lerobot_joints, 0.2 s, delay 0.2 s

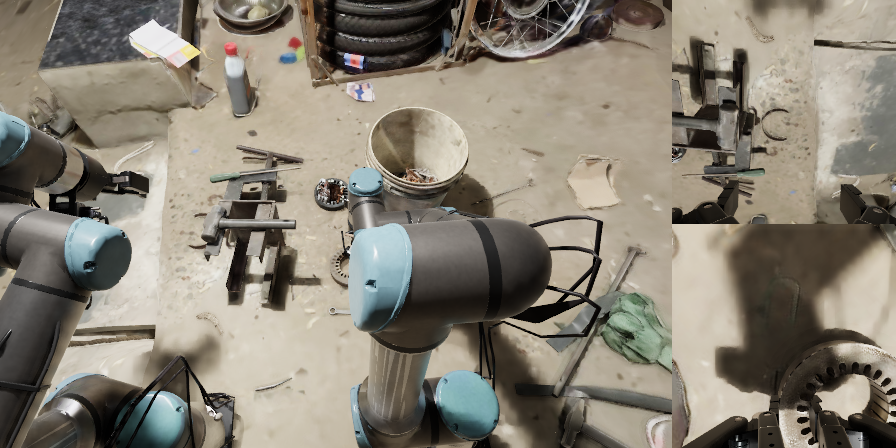R joints 91 -78 128 -140 -90 -49, 435 -139 24, 0 0 -100, -76 64 0, 28. L joints 71 -125 113 -102 -82 -16, 376 337 411, 44 1 -90, 0 100 1, 88. Camera -120 -47 1004, 56 -2 -83, -7 -100 -2
{"right_j1.pos": 90.9, "right_j2.pos": -78.5, "right_j3.pos": 128.4, "right_j4.pos": -140.0, "right_j5.pos": -90.0, "right_j6.pos": -48.6, "right_grip.pos": 32, "left_j1.pos": 71.3, "left_j2.pos": -125.4, "left_j3.pos": 112.5, "left_j4.pos": -102.3, "left_j5.pos": -81.6, "left_j6.pos": -16.0, "left_grip.pos": 100}

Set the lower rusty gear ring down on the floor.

{"right_j1.pos": 90.9, "right_j2.pos": -78.3, "right_j3.pos": 128.5, "right_j4.pos": -140.3, "right_j5.pos": -90.0, "right_j6.pos": -48.6, "right_grip.pos": 6, "left_j1.pos": 71.3, "left_j2.pos": -125.4, "left_j3.pos": 112.5, "left_j4.pos": -102.3, "left_j5.pos": -81.6, "left_j6.pos": -16.0, "left_grip.pos": 100}
